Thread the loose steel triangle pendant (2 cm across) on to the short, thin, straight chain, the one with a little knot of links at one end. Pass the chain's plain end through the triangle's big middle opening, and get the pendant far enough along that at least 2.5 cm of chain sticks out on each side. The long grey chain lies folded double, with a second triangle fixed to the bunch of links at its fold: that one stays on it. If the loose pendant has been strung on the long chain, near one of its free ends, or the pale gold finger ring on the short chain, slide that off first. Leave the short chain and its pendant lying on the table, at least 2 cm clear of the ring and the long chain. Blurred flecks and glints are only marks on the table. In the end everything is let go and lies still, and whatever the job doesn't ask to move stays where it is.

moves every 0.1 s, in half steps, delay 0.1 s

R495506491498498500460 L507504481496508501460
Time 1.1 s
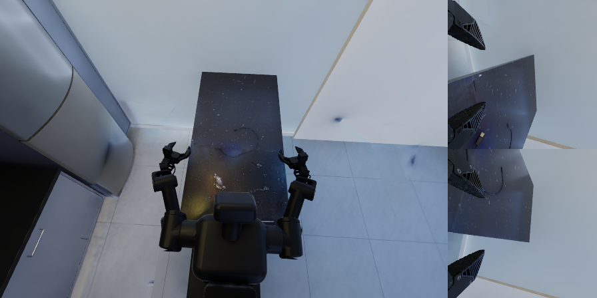C561 R606791419485526595599499516095e583787279 L440797428533528590594497467095e441789288

R489510479498498500460 L513508464494514503460
R483518468496496499460e524498456 L517512445493520505460
R478522461496494499460e535496445 L523516434491524505460e427488452
R485524462495494497473 L516514441491520507465e425484456
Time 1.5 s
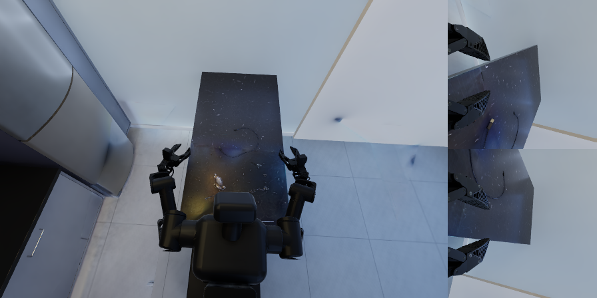C561 R603793413482528594598500519050e585786274 L444797419545532584589496454051e436788284

R483524462496494499483 L516522437489522510475
R480522460494494499493e524492454 L527520432491526507486
R485520466496496499500e530490455 L520516441493522507495
R485524464495494497500 L520514441491522507500
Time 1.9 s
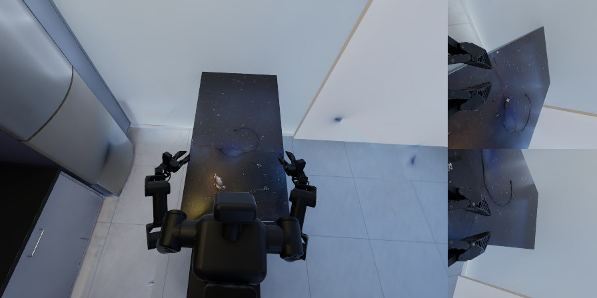C561 R600796407479530593598500522033e589786265 L448801406555540573580498440027e425785276

R478524459494494499500 L523514434491524507500
R481520464496496499500 L518514443493522507500
R481520464496496499500e521486459 L520516441493522509500e464480473
R478522461496494499500e526484456 L523516434493524509500
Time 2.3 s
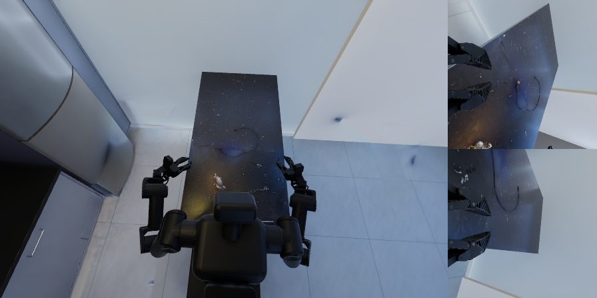C561 R596800400477532592597500525033e591784258 L452803395564546561570498428027e418782271

R483522462495494497500 L522516438493522509500
R483522464494494499500 L522516438493522509500
R478522461494494499500 L525514434493526509500
R483520464496496499500 L520516441495524509500
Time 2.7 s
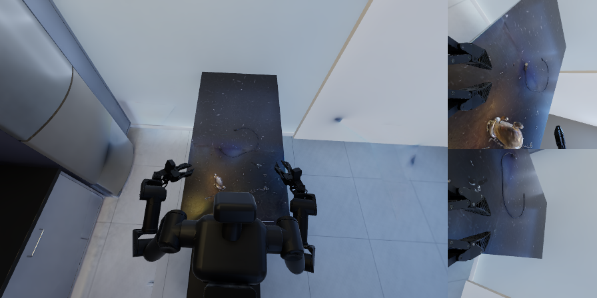C561 R592804393473536589596500529033e593782251 L457806382570553547556498418027e412778267

R483520464496496499500e515482464 L520516441495522509500
R478520461496494501500e519480461 L523518432493524511500
R481522462496494499500 L522516438495522511500
R481524462496494499500 L522514438497524510500
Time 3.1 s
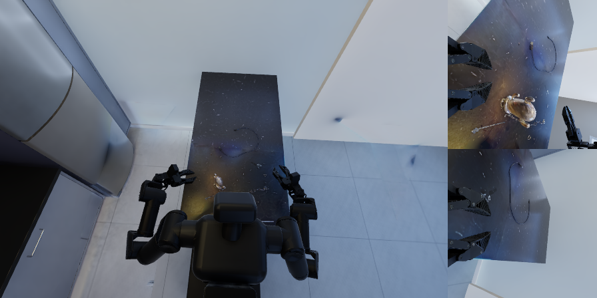C561 R589808386471538588595500532033e595779244 L461809370573559534543499410027e407773263

R478522461496494499500 L525516432495526511500
R481520464496494499500 L520516439495522509500
R479520465496494499500 L522514438497524508500
R479520465496494499500 L521516436497524510500
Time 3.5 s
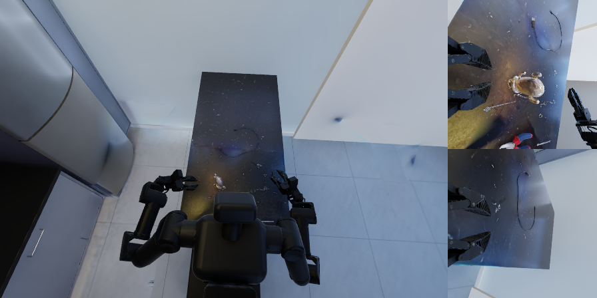C561 R585811379468540586594500535033e595777239 L465811358574565521527500404027e403769260

R481518464496496499500e512480472 L520514441497522510500
R489512477e514484482 L513508464499512506500
R489510481498496498500 L510506470499510504500
R490508483 L512508468499512504500
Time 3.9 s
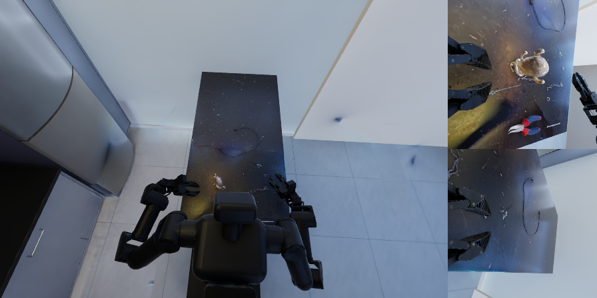C561 R583814374466542584593500537033e596774235 L468813349572568512517500401027e401766259

R490510483498496500500 L512508468499512504500
R490510483 L509506475499510504500
R492506487 L507504479499508504500
R494506489498498498500 L507504481500506502500
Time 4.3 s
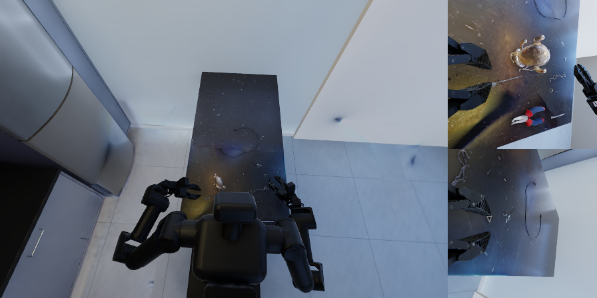C561 R581815371465543583592500539033e596773233 L470814345570571507510500401027e399765258

R495504491 L507504481500506502500
R495504491 L506504483498506502500
R493506491 L506504483498506502500
R495504493 L504504487
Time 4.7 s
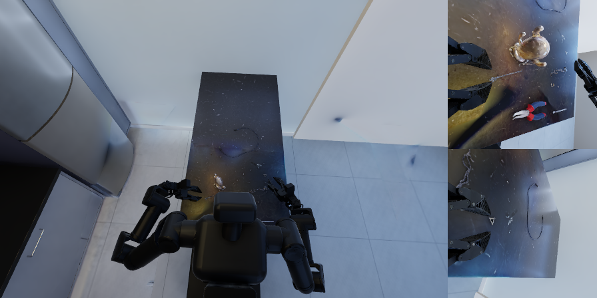C561 R580816370465544583592500539033e596772232 L471815342570572504507500400027e399764258

R497502496e508494499 L503502494
Re510496501
hold
hold
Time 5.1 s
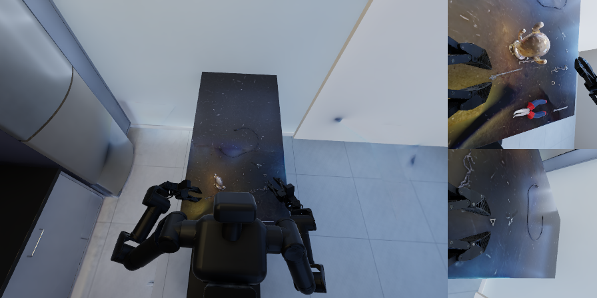C561 R580816370465543583592500539033e596772231 L471815341570572504506500400027e399764258

hold
R495506505 L508506499
R492510513 L516510502
R485514526 L529518504
R483516535 L537524507
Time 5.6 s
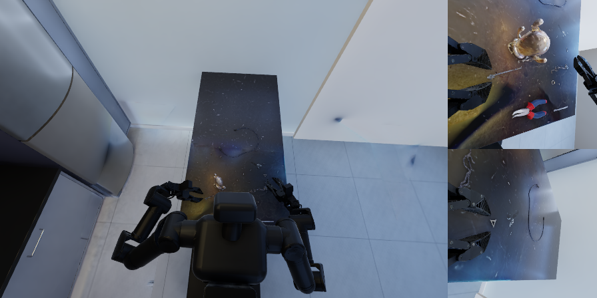C561 R578818372465544583592500539033e596773234 L474817341569572504506500400027e399765259

R483522535 L537530505
R486522532 L531530504
R491514523 L520522501
R493512519 L510518503
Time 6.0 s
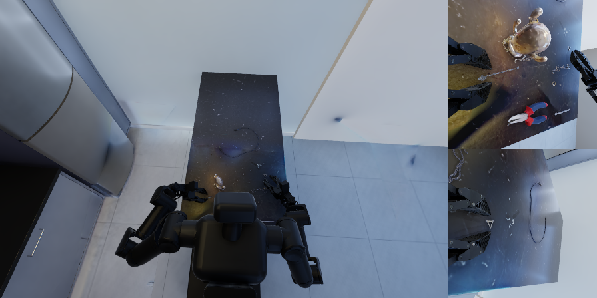C561 R575823377464544582592500540033e596776239 L480822341569572503505500400027e401767261

R494514517 L506518503
R495510511 L504512501
R497506508 L502510502
R499508508 L501512504
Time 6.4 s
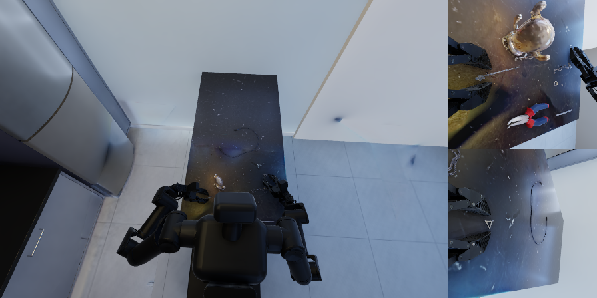C561 R574825379464543583592500540033e595778241 L481825342569572503505500400027e402768262

R499508506498500500494 L500508502500500500494
R500508502498500500494 L500506502500500500494
R502506500498500500488 L498506500500500500488
R502508498498502500488 L498506498498500502488
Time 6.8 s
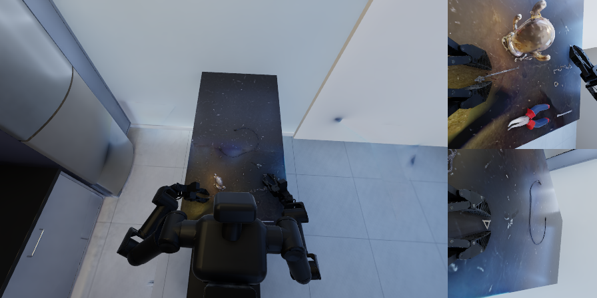C561 R574825380464543583592500540027e595778242 L482825342570571503504500400021e402768262

R504508497498502500489 L496506501498498502489
R504508497498500498493 L496506501500498502490
R504508497 L496508499500498500492
R504508497 L496508501498498500494
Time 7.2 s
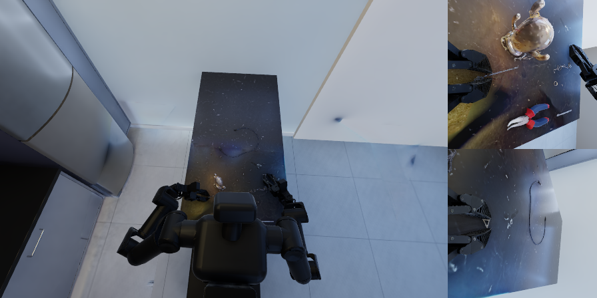C561 R574825380464543583592500540019e595778242 L482825342570571503504501400007e402768262

R504508497 L494508501498498502495
R504508497498502500506 L494508501
R504508497 L494508501
R504508497 L494508501
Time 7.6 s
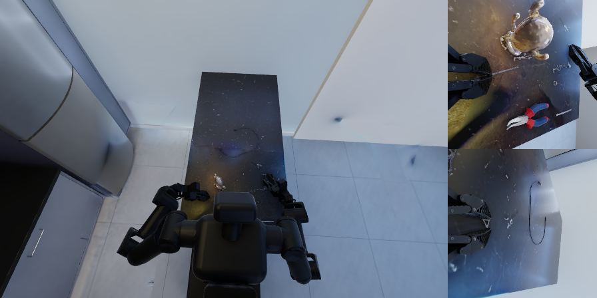C561 R574825380464543583592500540019e595778242 L482825342570571503504500400001e402768262

R502508498 L494508501
R504504497 L494504501498498502504
R504500497 L494500501
R502494498 L494494501
R502486498 L494486501
R500488498 L498488502
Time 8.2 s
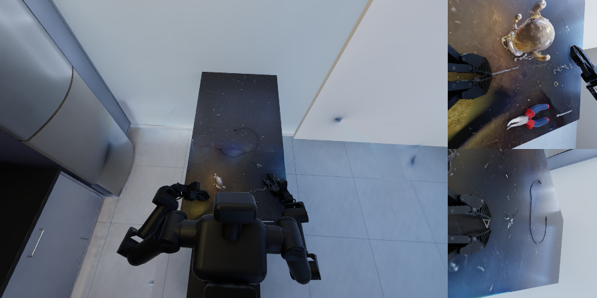C561 R574825379465544582592501539019e595778242 L481824342569572503505500400001e402768262

R500490502 L502492500
R500492502 L502496500
R500492502 L502496500
R500492502
R501492504
R500492502
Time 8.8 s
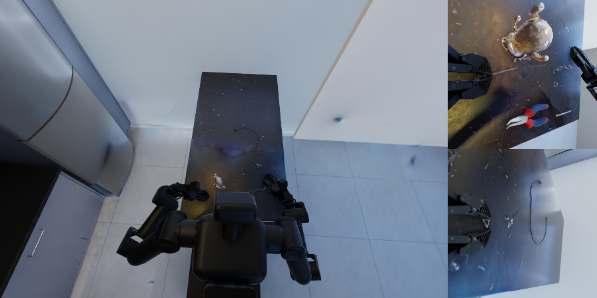C561 R574824379465544582592500539019e595778241 L481824342569572503505499400001e401768262

R500494502
hold
hold
hold
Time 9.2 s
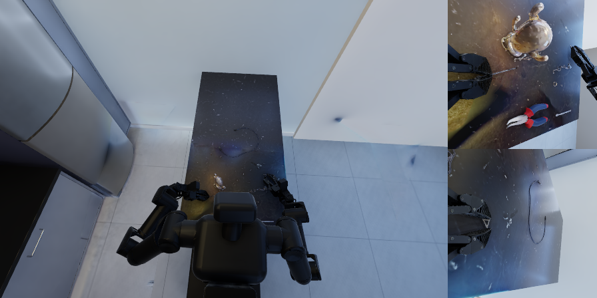C561 R574823380465544583592500539019e596778241 L481824342569572503505500400001e401768263

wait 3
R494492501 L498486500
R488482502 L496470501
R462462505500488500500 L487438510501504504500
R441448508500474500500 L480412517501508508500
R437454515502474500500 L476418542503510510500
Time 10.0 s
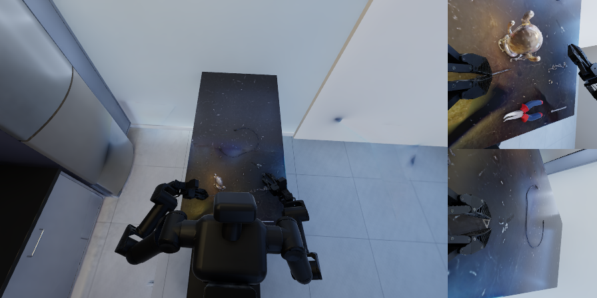C561 R567817380457544579588501547019e597778244 L479812343568574500502498400000e399766267

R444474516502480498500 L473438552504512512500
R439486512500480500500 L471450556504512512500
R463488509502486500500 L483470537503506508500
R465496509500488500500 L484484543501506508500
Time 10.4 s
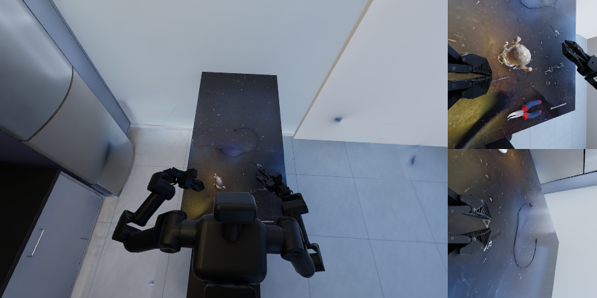C561 R557813382448544573582500558019e601778250 L474801352562578497494501400000e395762282

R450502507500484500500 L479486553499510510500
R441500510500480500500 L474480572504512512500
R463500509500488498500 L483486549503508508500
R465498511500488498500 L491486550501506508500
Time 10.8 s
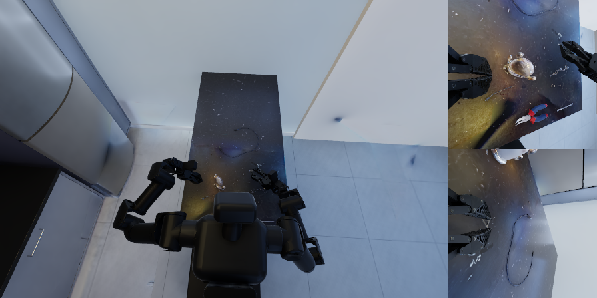C561 R548813384440544567575500566019e602779256 L470798362557582493487500401000e394758294

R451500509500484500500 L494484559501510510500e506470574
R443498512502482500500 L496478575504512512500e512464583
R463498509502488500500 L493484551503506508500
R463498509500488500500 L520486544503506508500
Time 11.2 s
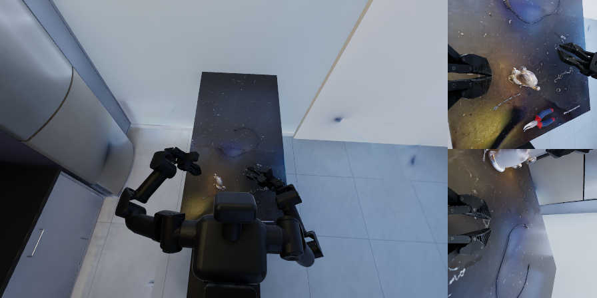C561 R539813385434544561568500574019e603780263 L469795373551586490480500402000e397754307

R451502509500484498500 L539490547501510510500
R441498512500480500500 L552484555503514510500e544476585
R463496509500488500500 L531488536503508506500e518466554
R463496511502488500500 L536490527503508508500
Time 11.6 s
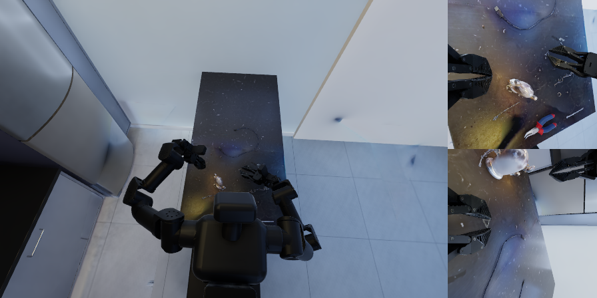C561 R530813386428544553559500581019e602780271 L477792381545588488473500404000e404752319

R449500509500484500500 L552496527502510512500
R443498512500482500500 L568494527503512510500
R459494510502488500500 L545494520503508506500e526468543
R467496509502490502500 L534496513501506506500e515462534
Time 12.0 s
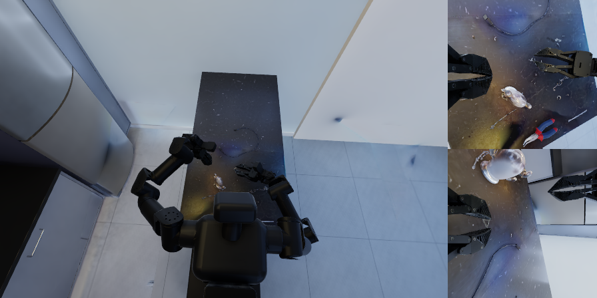C561 R522813388423544545550500586019e600780278 L488791385539591486466500406000e411749329

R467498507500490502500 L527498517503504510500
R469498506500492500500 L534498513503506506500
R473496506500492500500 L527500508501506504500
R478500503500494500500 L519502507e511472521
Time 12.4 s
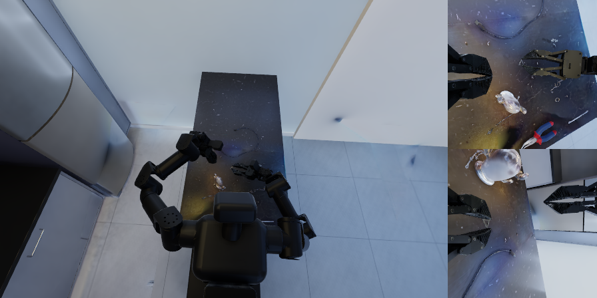C561 R516813388420544540545500589019e599780282 L493790388535593486463500407000e415744334

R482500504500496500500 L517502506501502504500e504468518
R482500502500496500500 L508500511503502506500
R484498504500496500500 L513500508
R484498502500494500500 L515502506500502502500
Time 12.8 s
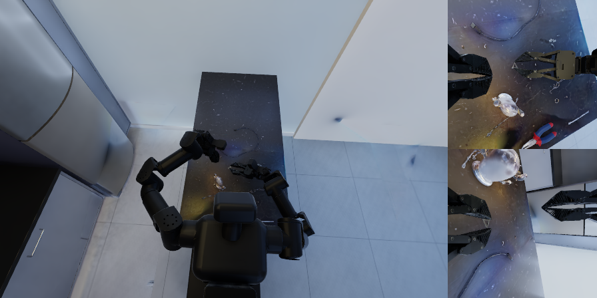C561 R514813389419544538542500591019e598780285 L496790388533593486461500408000e417740337

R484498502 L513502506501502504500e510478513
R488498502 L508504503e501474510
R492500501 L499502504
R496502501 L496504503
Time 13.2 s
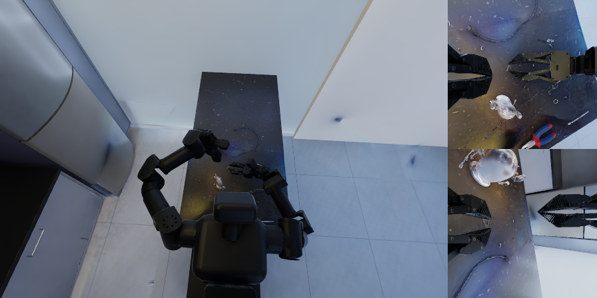C561 R512813389418544537541500591019e597780286 L498790389531594486460500409000e419737339

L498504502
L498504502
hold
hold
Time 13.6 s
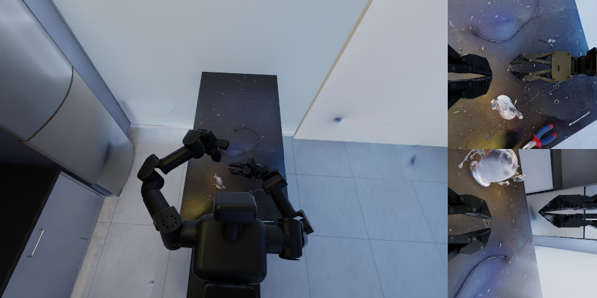C561 R512813389418544537541500591019e597780286 L498790389531594486460500408000e417737338

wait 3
L488500484499494496526
L475500467499488492526
L459500451497482490521
L456502444494480489509
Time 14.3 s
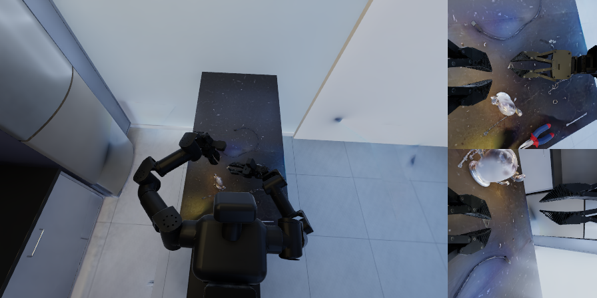C561 R511813389418544537541500591019e597780286 L494790384537592488468500405023e411738333

L456502444496482488500
L458506443497482490500
L457510439496480488500
L460512443498480488500
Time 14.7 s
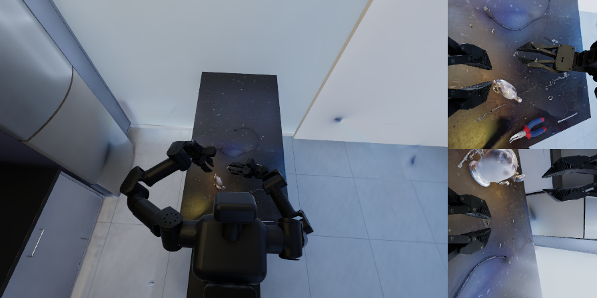C561 R511813389418544537541500591019e597780286 L485791373546588492482500402025e398739320

L458520443499480490500
L461526439499480490500
L461528441497482490500
L466534442497482490500
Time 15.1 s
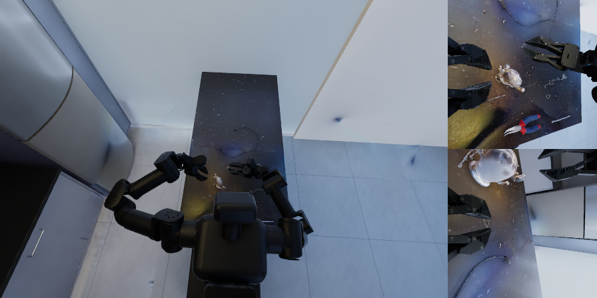C561 R511813389418544537541500591019e597780286 L478795362554584499497501400025e387734304

L466542442499480490500
L467544440499480490500
L467550440497482492500
L469554440497482492500
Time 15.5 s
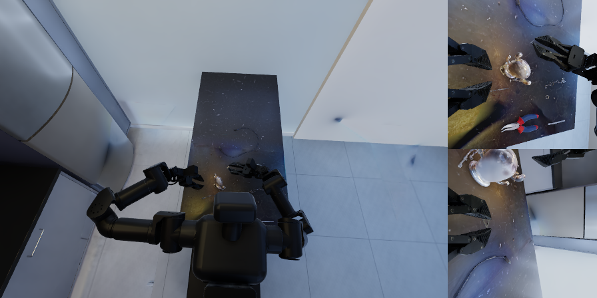C561 R511813389418544537541500591019e597780286 L473802354561579509512503401025e380719291

L476552441495482493500
L482536456495490497500
L489528465497492496500
L490524471499492494500
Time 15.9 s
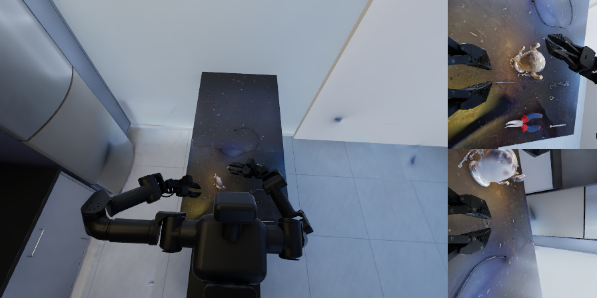C561 R511813389418544537541500591019e597780286 L469809347564575516522502402025e379709287

L489526467497492494500
L488524475499492496500
L491520479
L492516483498496498500
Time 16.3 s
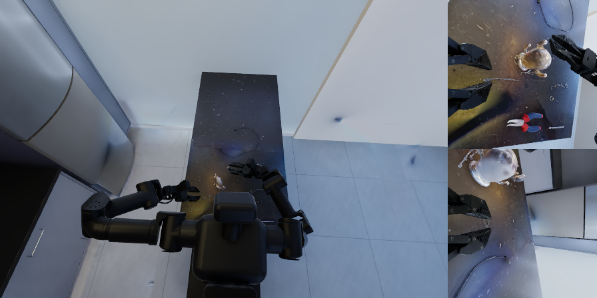C561 R511813389418544537541500591019e597780286 L468813342566573518527501404025e379706286

L494512487
L494512485500496498500
L494512487500494498500
L492512485
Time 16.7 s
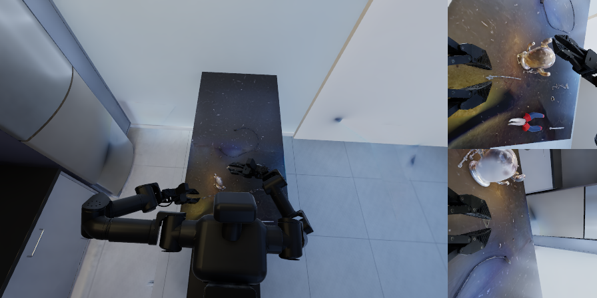C561 R511813389418544537541500591019e597780286 L467815340566572521530500405025e379706285

L497508490
L497504496
hold
hold
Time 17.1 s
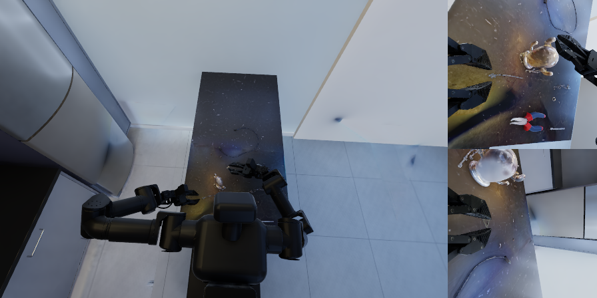C561 R511813389418544537541500591019e597780286 L467816339566572521531500405025e379707285

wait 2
L508506501
L515510504
L528514512
L537518517
L537522519
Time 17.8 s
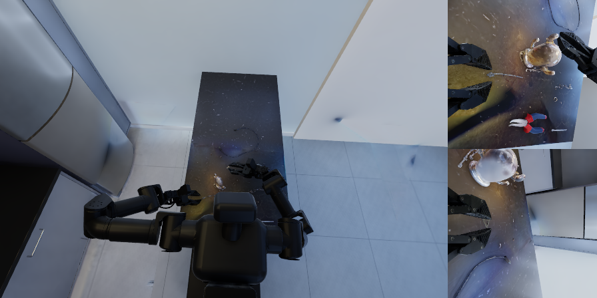C561 R511813389418544537541500591019e597780286 L471820340566573520531499405025e379713286

L529522518504502497500
L518516514
L511514507
L508516503
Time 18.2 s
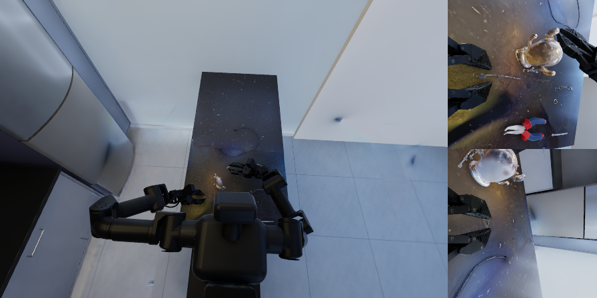C561 R511813389418544537541500591019e597780286 L475824342566572521530500405025e379722288

L506516503
L504516499
L502510500498500500494
L497508496498500500494
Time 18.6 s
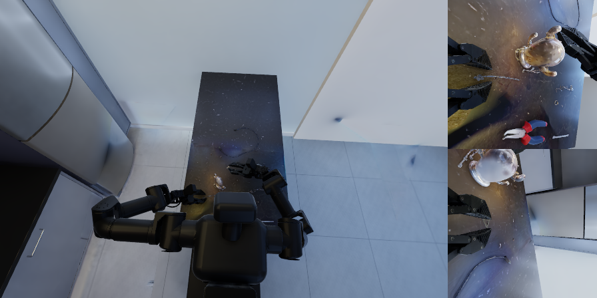C561 R511813389418544537541500591019e597780286 L477825343567571521530500404025e380725288

L494508497498500502488
L492508497498500502488
L492508497498498502489
L492508497498498502491
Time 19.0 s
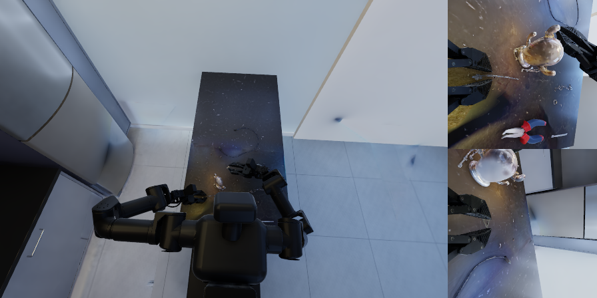C561 R511813389418544537541500591019e597780286 L477825343568571521529500404013e380725288

L492508497499500504493
L491510495499500504494
L492510497498500502495
L492510497
